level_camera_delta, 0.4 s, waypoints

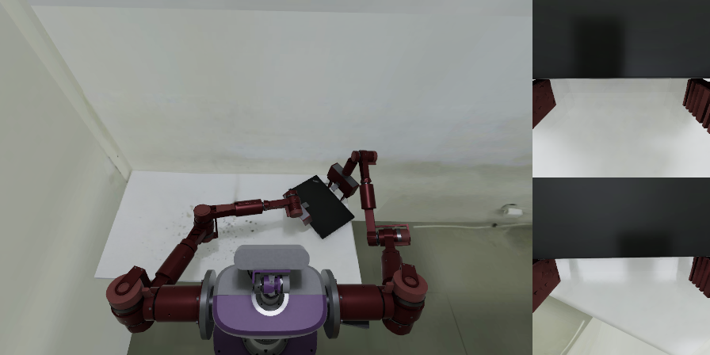R 389 1245 752, -8 100 -5, -55 0 84, 92. L 192 1246 620, 25 95 16, 55 0 -84, 92. Camera 1283, 1 83 56, 100 -1 0

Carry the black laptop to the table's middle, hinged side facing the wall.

R483479478499512501500 L478479502500511499500
